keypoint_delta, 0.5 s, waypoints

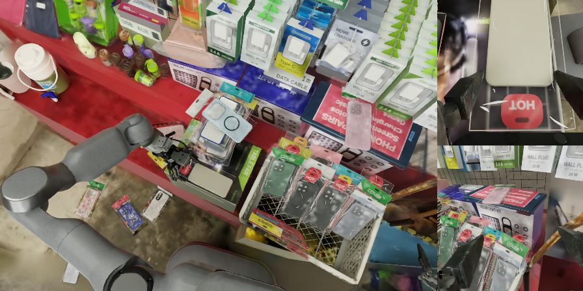R 539 791 12, -9 27 96, 99 -2 10, 88. L -92 1132 276, 58 77 -28, -44 0 -90, 82. Camera 1392, 0 95 32, 100 0 0

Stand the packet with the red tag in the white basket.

R474499519477482489474495508 L490479483523497537485498463
